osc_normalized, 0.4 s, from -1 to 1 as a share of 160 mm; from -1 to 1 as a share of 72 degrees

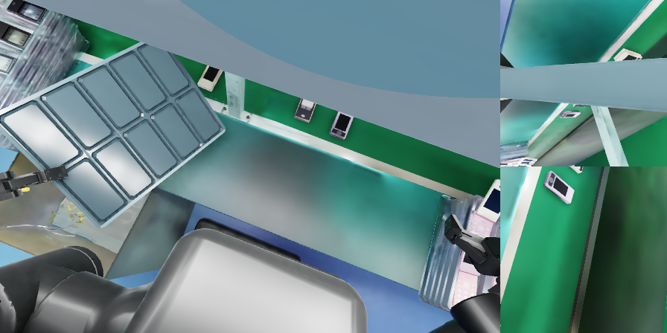R 356 -406 262, 77 21 -60, 26 -96 0, 107. L 120 471 239, 65 -60 -46, 5 -57 82, 16. Camera 162 23 850, 20 8 -98, 36 -93 0

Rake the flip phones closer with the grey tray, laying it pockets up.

[0.000, 0.000, 0.000, 0.000, 0.000, 0.000, -1.00, -0.330, -0.014, 0.130, -0.058, 0.080, -0.097, 1.00]
